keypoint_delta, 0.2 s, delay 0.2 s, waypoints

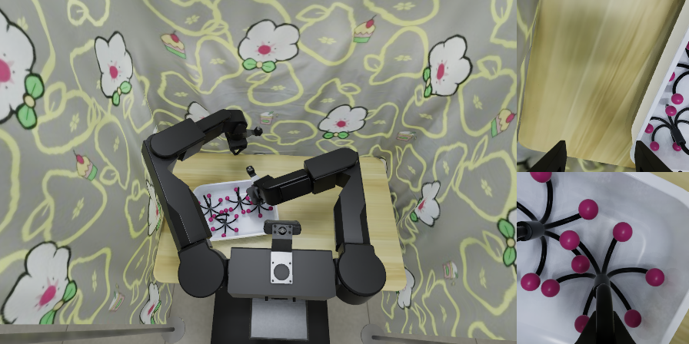R -7 1088 462, -11 98 18, 87 1 49, 7. L -107 1009 639, -14 99 -8, 31 -3 -95, 44. Camera 1209, -1 89 47, 100 1 0

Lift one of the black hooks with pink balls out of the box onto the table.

R499470511508500501496500495 L500500501502500495499500504
